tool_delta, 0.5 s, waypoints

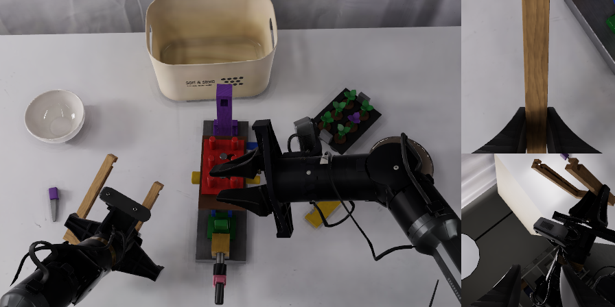R -8 678 300, -92 37 12, 22 75 -62, 31. L -166 869 287, 15 85 50, 86 14 -49, 14. Camera 968, 0 89 45, 100 0 0

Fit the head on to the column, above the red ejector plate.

R500501500500500500499 L526533452498554555486
